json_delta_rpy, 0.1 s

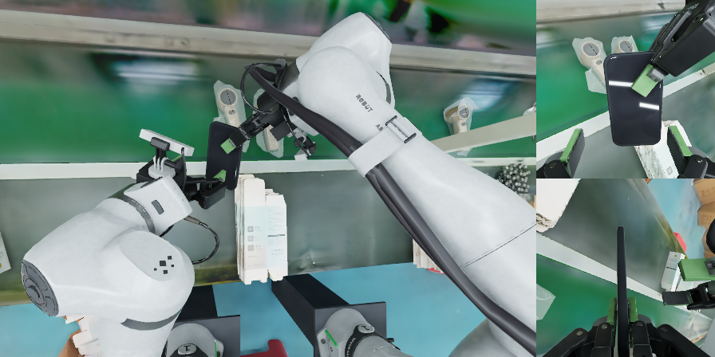R 526 147 218, -45 56 -69, -45 53 72, 11. L 476 204 233, 45 -51 -73, -33 -86 40, 85. Camera 431 219 854, 4 -23 -97, 1 -97 23

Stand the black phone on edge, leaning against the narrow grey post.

{"right": {"position": {"x": -2.0, "y": -8.4, "z": -1.8}, "rotation": {"roll": -1.4, "pitch": -0.3, "yaw": 1.6}, "grip": 0.00}, "left": {"position": {"x": -4.1, "y": 12.4, "z": 4.4}, "grip": 1.00}}
